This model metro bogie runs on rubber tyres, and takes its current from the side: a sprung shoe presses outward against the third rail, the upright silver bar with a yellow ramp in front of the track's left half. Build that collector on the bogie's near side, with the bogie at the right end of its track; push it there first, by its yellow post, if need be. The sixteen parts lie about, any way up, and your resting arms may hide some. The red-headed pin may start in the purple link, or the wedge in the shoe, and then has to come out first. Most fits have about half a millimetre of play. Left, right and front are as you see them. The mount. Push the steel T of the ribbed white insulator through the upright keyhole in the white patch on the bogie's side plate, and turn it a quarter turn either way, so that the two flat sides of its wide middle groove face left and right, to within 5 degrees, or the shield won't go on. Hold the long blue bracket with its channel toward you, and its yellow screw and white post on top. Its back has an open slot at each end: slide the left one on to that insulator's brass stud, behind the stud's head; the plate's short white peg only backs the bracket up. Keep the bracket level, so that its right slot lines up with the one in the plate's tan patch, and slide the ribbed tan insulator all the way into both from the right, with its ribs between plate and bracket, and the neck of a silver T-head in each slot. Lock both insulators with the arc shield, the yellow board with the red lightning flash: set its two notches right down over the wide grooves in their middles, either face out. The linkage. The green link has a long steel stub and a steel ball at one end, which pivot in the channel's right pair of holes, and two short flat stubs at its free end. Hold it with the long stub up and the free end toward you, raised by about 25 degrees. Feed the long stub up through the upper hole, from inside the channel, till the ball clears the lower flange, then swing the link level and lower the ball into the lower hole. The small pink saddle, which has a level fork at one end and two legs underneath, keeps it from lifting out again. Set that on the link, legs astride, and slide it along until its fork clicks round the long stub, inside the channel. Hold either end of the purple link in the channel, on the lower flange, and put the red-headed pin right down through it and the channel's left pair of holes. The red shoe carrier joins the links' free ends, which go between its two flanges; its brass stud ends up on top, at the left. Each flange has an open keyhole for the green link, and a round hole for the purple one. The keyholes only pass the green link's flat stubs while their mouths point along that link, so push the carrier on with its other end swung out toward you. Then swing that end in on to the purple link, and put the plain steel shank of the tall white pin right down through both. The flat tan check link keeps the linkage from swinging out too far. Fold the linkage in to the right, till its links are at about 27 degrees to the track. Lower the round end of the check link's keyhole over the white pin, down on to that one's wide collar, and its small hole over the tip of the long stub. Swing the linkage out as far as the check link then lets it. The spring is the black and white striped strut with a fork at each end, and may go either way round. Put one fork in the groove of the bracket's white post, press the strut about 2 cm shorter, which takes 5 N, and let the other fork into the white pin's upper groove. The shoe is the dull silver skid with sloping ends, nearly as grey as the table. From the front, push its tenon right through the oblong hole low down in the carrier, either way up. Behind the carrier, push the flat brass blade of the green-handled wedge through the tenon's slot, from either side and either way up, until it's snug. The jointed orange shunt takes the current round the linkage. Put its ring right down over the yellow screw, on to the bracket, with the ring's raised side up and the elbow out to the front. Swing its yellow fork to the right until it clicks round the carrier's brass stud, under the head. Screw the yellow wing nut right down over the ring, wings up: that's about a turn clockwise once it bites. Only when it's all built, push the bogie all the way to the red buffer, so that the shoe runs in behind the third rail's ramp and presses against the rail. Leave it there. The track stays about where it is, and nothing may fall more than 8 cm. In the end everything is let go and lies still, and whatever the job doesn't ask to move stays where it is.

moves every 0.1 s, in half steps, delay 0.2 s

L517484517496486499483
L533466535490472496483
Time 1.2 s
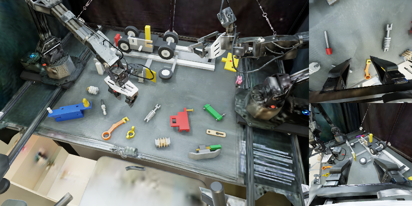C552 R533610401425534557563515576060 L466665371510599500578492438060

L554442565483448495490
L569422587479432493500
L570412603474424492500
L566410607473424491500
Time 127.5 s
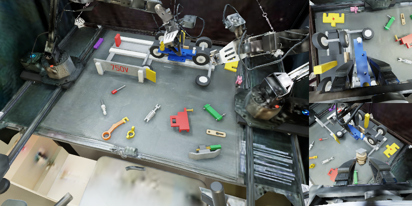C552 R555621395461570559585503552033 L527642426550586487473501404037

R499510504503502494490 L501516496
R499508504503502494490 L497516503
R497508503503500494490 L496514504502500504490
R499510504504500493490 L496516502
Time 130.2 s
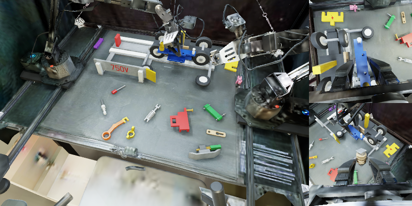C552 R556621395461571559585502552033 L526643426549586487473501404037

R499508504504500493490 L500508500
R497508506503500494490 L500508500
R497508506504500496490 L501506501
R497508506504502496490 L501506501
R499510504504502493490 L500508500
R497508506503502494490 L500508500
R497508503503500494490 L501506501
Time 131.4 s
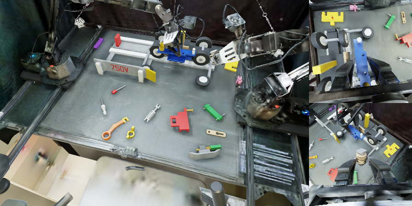C552 R556621395461571559585503552033 L526643426549586487473501404037

R499508504504502496490 L500508500
R497508506504500496490 L501506501
R497508506503500494490 L501506501
R497508503504500493490 L501506501
R499510504504502493490 L501506501
R499510504504502493490 L501506501
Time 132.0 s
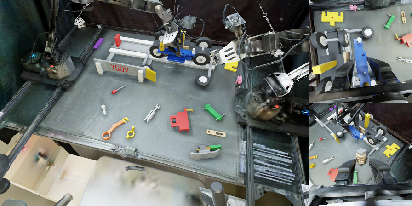C552 R555621395461571559585503552033 L526643426549586487473501404037

R496508504 L501506501
R496508504504500496490 L501506501
R496508504 L506510500
R496508504 L507516498499500501490
R497508503504500496490 L508514500
R497508503503500494490 L507512498
R499508504503502494490 L501510501
R499510504503502494490 L499506501
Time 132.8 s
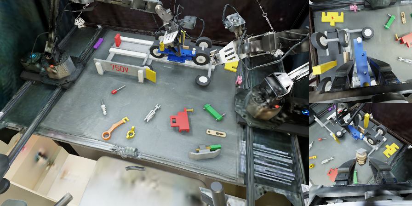C552 R556621395462570560585502552033 L527643426549586487473501404037

R499508504504500496490 L499506499
R499508504504500496490 L499506499
R497508503503500494490 L500508500
R497510503503500494490 L499506501
R496508504503500494490 L500506500
R497510503503500494490 L499506499
R499510504504502493490 L499508501
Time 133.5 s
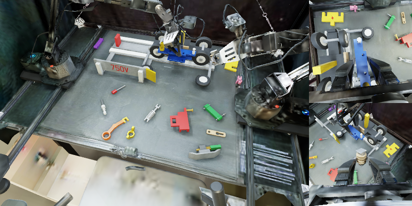C552 R555621395461571559585503552033 L527643426549586487473501404037

R497508506506502494490 L500506500
R497508506506502494490 L500506500
R496510504503500494490 L500508500
R497510503503500494490 L500508500
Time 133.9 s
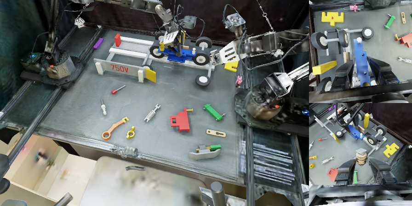C552 R556621395462570560585503552033 L527643426549586487473501404037

R497508503503500494490 L500506500
R499508504504500493490 L500508500
R499508504506500494490 L500506500
R497508503503500494490 L499506499
R499510504503500494490 L499506501
R499510504503502494490 L500506500
R497508506504502496490 L499508501
R497508506506500494490 L500506500
R497508506506502494490 L499506499
R499510504503502494490 L500506500
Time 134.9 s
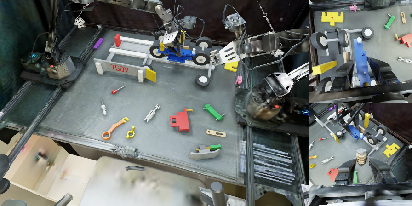C552 R555621395461570559585503552033 L527643426549586487473501404037

R499510504503500494490 L499506499
R497508503503500494490 L500504500
R497508503503500494490 L500506500
R497510503503500494490 L500506500
R499508504504500493490 L497506503
R497508506504500496490 L492508506
R499508504504500496490 L490508510
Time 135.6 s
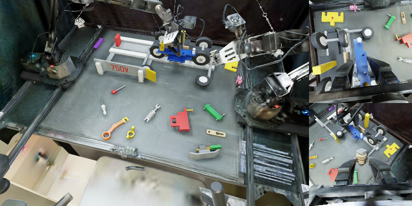C552 R555621395461571559585503552033 L527643426549586487473501404037

R497508506506502494490 L489506512
R499510504504502493490 L490500510
R499510504504500493490 L490496510501498499490
R497508503503500494490 L490496510
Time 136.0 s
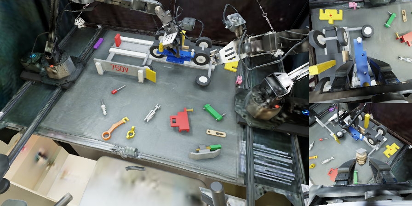C552 R556621395461570560585503552033 L525645427548587487472500404037

R497510503503500494490 L490496510
R497510503503500494490 L490494510
R497510503503500494490 L492496509
R497508503503500494490 L493496507
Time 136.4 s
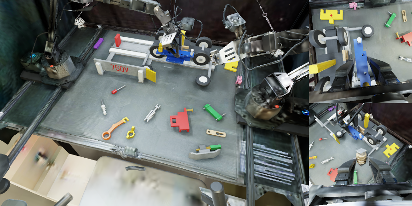C552 R555621395461570559585503552033 L525645427549586487473501404037

R499508504504500493490 L496494504
R497508506506502494490 L496494504
R497508506504502496490 L494494503
R497508506503500494490 L494494506
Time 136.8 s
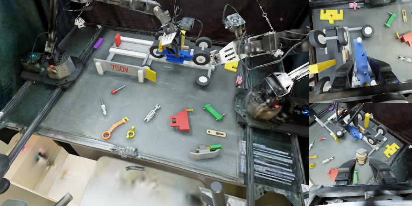C552 R555621395461570559585503552033 L525645427549586487473501404037

R499508504503500494490 L494496506
R499508504503502494490 L496494504
R499508504504502496490 L494494506
R499510504504502493490 L496494504
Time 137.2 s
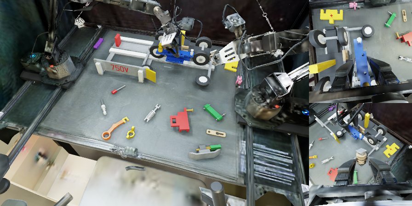C552 R555621395461571559585503553033 L525645427549586487473501404037

R499508504504500496490 L496496504
R497508503504500496490 L494494506
R496508504504500496490 L496494504
R497510503503500494490 L494494506
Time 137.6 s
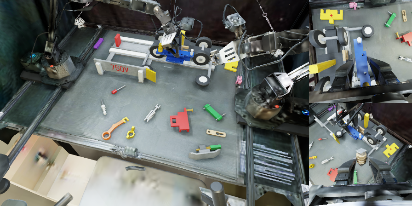C552 R556621395461571559585503552033 L525645427549586487473501404037

R497510503504500493490 L496492504
R497510503504500493490 L496494504
R499510504504500493490 L494494506
R499510504503500494490 L503500497499500501490
R497510503503500494490 L508508494
R499508504504500496490 L508508491500502503490
R499510504504500493490 L513510493
R499508504504502493490 L514508491
R499510504504502493490 L512502490
R497510506504500493490 L510498493
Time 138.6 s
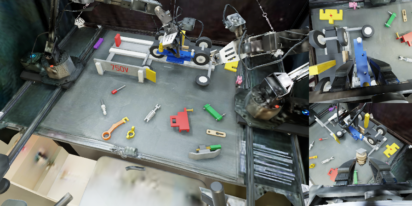C552 R556621395461571559585503552033 L526645426548587487473501404037

R496508504504500496490 L503494500
R496508504 L499494504501498499490
R499508504503500494490 L499494504
R497508503503500494490 L499496504
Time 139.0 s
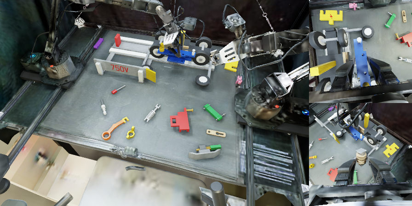C552 R556621395461571560585502552033 L526644426548587487473501404037

R497508503503500494490 L499494501
R497508506504502496490 L500492503
R499508504504502496490 L500492500
R497508506506502494490 L500494500
R499510504504500493490 L500494500
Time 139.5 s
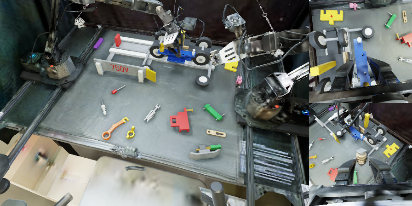C552 R556621395461570559585503552033 L527644426548587487473501404037

R497510503503500494490 L500494500
R497508503503500494490 L499494501
R497510503504500493490 L499494501
R497508503503500494490 L499494501
R496508504503500494490 L500492503
R497508506504500493490 L499494501
R496508504504500496490 L500494500
R496508504504502496490 L500488500
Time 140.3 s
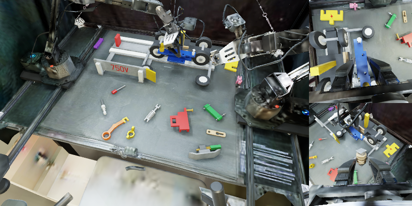C552 R556621395461571559585502552033 L527644426548587487473501404037

R499508504504500496490 L500480500
R499508504504502493490 L500480503
R499508504504500493490 L501482501
R497510503504500493490 L503488500
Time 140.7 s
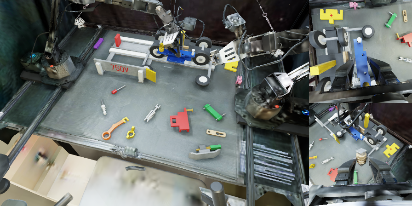C552 R556621395461570559585503552033 L526644427547587487473501404037

R497508503503500494490 L504494501
R496508504503500494490 L504496501
R496508504504500496490 L503496500
R497508503504500496490 L501496499
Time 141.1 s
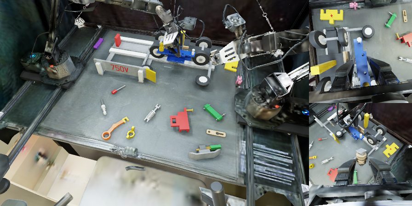C552 R556621395462571559585502552033 L526644427548587487473501404037

R499508504504500496490
R497508506504502496490
R499510504504502493490
R499510504504502493490 L500496500
R497510503504500493490
R496508504503500494490
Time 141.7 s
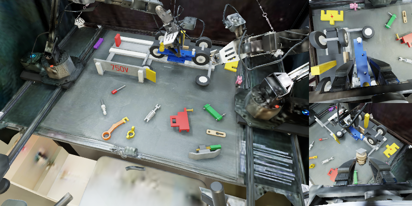C552 R556621395462570560585502552033 L527644427548587488473501404037

R496508504503500494490 L499496501
R496508504504500496490
R496508504504502496490
R499508504504500496490
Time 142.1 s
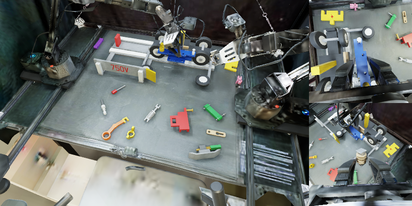C552 R556621395461571559585502552033 L526644427548587488473501404037

R499510504504500493490
R499510504504500493490
R499510504503502494490
R499510504504500493490
R497508506504500493490 L496496504
R499510504503502494490 L492492506
R497510503503500494490 L490494507
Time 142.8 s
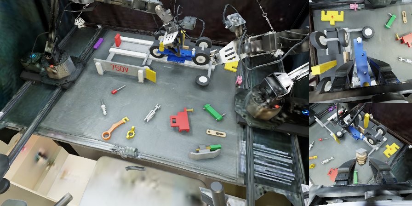C552 R556621395461570559585503552033 L526643427548587488473501404037

R497510503504500493490 L492498509
R497508503503500494490 L490504507
R499508504504502493490 L490502507
R497508506504502496490 L492500509
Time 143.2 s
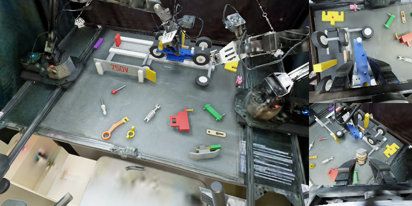C552 R556621395461571559585503552033 L525642427548587488473501404037

R497508506504502496490 L492502512
R496508504503500494490 L495502509
R497510503503500494490 L496502510
R497508503503500494490 L497506509
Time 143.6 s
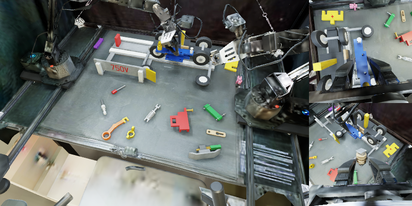C552 R556621395461571559585503552033 L524642427549586487473501404037

R499508504504500496490 L500508506
R496508504504500496490 L500508503
R497508506506500494490 L500506503
R497510506504500493490 L500506506
R499510504504502493490 L500504506
R499510504503502494490 L500506503
R497508503503500494490 L500506503
R497510503503500494490 L500506506
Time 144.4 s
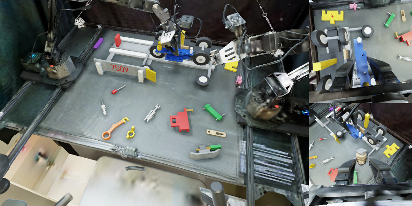C552 R556621395461570560585503552033 L524642427549586487473501404037

R497508503503502494490 L500506503
R499508504506502494490 L500506506
R497508506506500494490 L500506506
R496508504503500494490 L500506503
R496510504503500494490 L500506506
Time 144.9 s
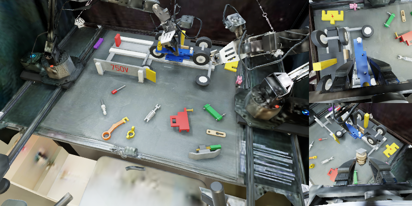C552 R556621395462570560585502552033 L524642427549586487473501404037

R499510504504500493490 L500506506
R499508504503500494490 L500504503
R497508506504502493490 L500506506
R497508503503502494490 L500504503
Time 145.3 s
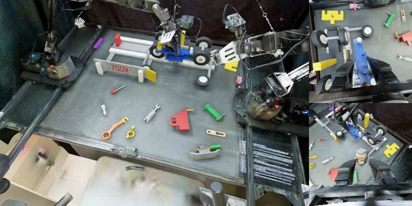C552 R555621395461571559585503553033 L524642427549586487473501404037

R497508506504502496490 L500504506
R496508504504500496490 L500506503
R497508506504500496490 L500506503
R497508506504502493490 L496508510
R499508504504502496490 L490510510
R499508504504500493490 L489508512
R497508506504500496490 L489506509
R499508504504500496490 L490502507
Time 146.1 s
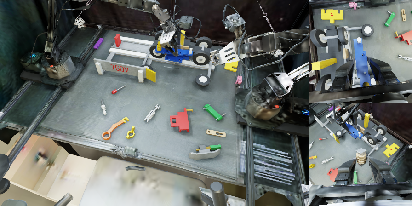C552 R555621395462571560585503552033 L523643427548587487473501404037

R499508504503502494490 L490502510
R499508504504500493490 L494504506
R497508506503500494490 L499508504
R497508506504500496490 L500506503
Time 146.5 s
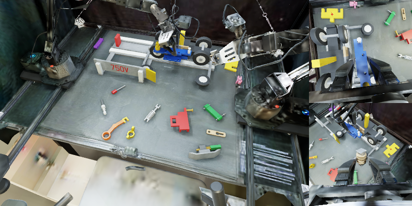C552 R556621395461570559585503552033 L522643428549587488473501404037

R497508506504502496490 L500506503
R499508504504502493490 L500506503
R499508504504502493490 L500506503
R496508504504500496490 L500506503
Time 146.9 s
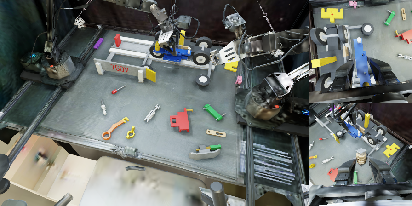C552 R556621395461570559585503552033 L522643428549586488473501404037

R496508504 L500506503
R497508503 L500506503
R497510503503500494490 L499506504
R499510504503502494490 L500504503
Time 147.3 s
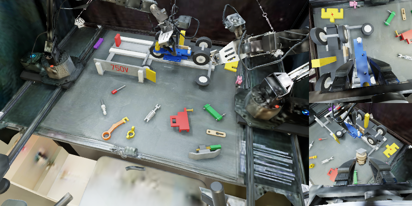C552 R556621395461570560585502552033 L522643428549586488473501404037

R499510504503502494490 L500506503
R499510504503500494490 L499506504
R499510504504500493490 L500506503
R499508504504500493490 L500506503
R497508503503502494490 L500506506
R497508506504502496490 L500506503
R496508504504500496490 L497506506
R497510503504500493490 L495506509
R499508504503502494490 L494502506
R497508506504500496490 L492506506
R497508506504500496490 L493506507
R497508503503500494490 L493504507
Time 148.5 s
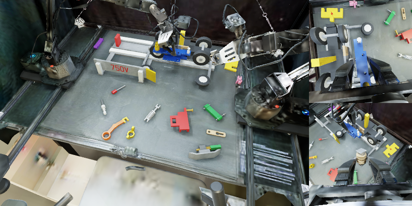C552 R556621395461571559585503552033 L521643428549586488473501404037

R499510504504500493490 L497506506
R499510504504502493490 L499506504
R497508503503502494490 L499506504
R497508506506502494490 L499508504
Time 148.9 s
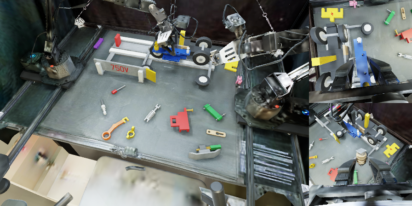C552 R555621395461571559585503552033 L520643428549586488473502404037

R496508504504500496490 L499508504
R496508504504500496490 L499506504
R497508503503500494490 L499506504
R497508503503500494490 L499508504
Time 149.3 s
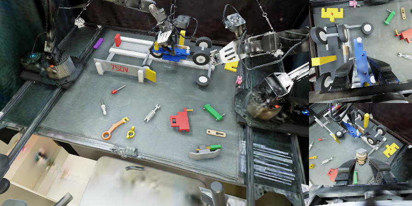C552 R556621395461571559585503552033 L520643428549586488473502404037

R499510504504500493490 L499506501
R499508504504500493490 L499506504
R499508504504500493490 L499506504
R497508506504500496490 L499506504
R497508506504502496490 L499506504
R499508504504500496490 L500508503
R499508504504500493490 L499506504
R499510504504502493490 L500506503
R499510504503502494490 L499506504
R497510503503500494490 L503510500500500506490
R496508504504500496490 L504514493502502507490
R497508503503500494490 L507514490502502507490
R497508506504500493490 L507516493502502507490
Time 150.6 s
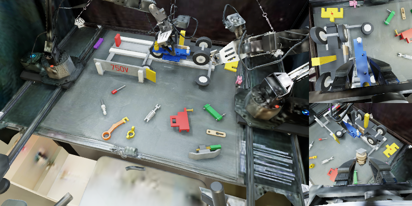C552 R556621395461571560585503552033 L521643428548587488473501404037

R497508503503500494490 L505512491502502507490
R497508503504502496490 L504510493
R496508504504502496490 L504508493500502500490
R497508506504500496490 L500506497
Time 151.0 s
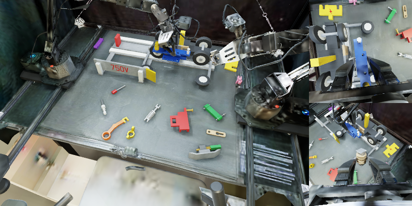C552 R556621395461571559585503552033 L521644428545588488473501404037

R497510503504500493490 L497504503500500500490
R499510504504500493490 L496502507
R499510504504500493490 L496504504
R499510504503500494490 L496502502
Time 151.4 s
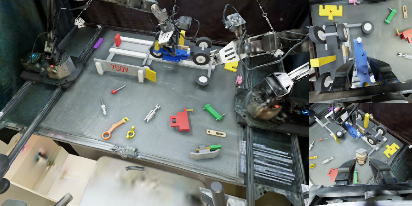C552 R555621395461571559585503552033 L521644428546588488473501404037

R499510504504500493490 L496502504
R499510504504500493490 L497504506
R499510504503502494490 L497502503
R499508504503502494490 L496504504
R497508506504500493490 L496502504
R499510504504500493490 L496504504
R499510504503502494490 L497504506
R499510504504502493490 L497504506
R499508504504500496490 L497504503
R497508506504502496490 L496502504
R497508506503502494490 L496504504
R499510504503500494490 L497504503
R497510503503500494490 L497502503
R497508503503500494490 L497502506
R497510506503502494490 L497504506
R497510506504502493490 L496500507499498499490
R499508504506502494490 L493500510
R497508506506500494490 L493498510498498496490
R497508506503500494490 L495498509
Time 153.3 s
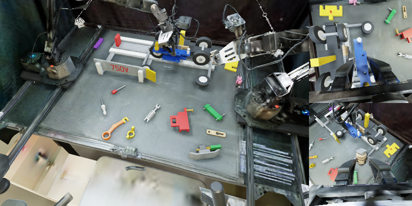C552 R556621395461571560585503552033 L521643428547587488473501404037

R496508504503500494490 L496500507
R497510503503502494490 L494502506
R499508504504502496490 L497502506500500503490
R499508504504502496490 L499506501
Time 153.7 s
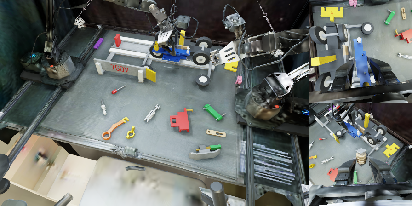C552 R555621395461571559585503552033 L521643428548587487473501404037

R497508503504500496490 L499504501
R497510503504500493490
R499510504504500493490 L499504501
R499510504504500493490 L500504503
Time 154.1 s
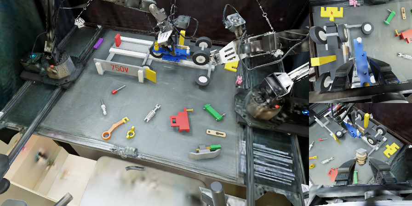C552 R556621395461570560585503552033 L520643428548587487473501404037

R497508503503500494490 L500504503
R497508503503500494490 L501506501
R499508504503500494490 L501504501
R499508504504500496490 L501504501
R496508504504500496490 L501504501
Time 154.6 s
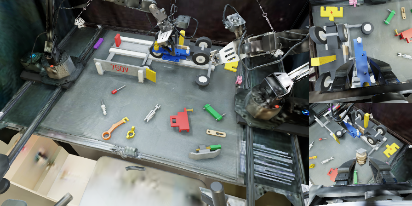C552 R556621395461571559585503552033 L520643428548587487473501404037

R499508504504500493490 L501506501
R499510504504502493490 L501506501
R497508506503502494490 L502504504
R496508504504500496490 L501504501
R496508504504500496490
R496508504504500496490 L501504501
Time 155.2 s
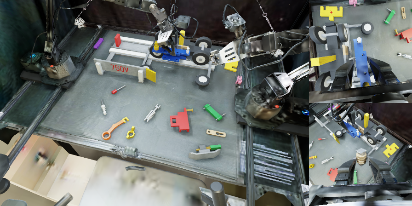C552 R556621395461571559585503552033 L520643428547587487473501404037

R497508506503502494490
R506532506492508482490 L501504501
R513554507479514469490
R517568502462518467490
R515568495448520473490
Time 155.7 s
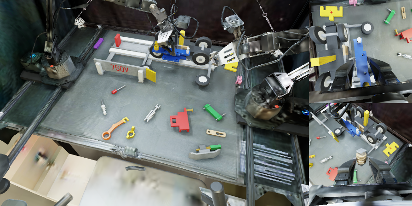C552 R557626395469577556587498550033 L520643428547587487473500404037

R501560490442522486490
R490552490438524496490
R473536499439526509490
R459522511442530520490
